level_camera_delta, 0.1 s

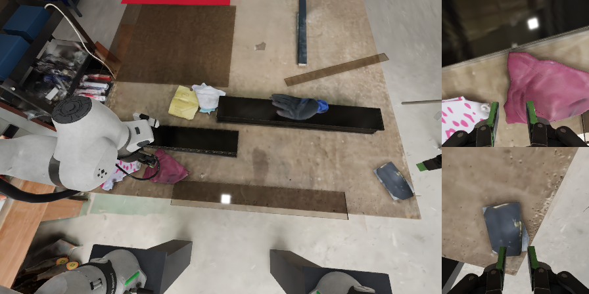R 576 555 147, 0 100 0, 96 0 28, 31. L -282 630 188, 0 100 0, 94 0 -33, 38. Camera 675, -4 93 36, 100 4 0

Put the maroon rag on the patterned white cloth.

R500500500500500500499 L502502500500500500499
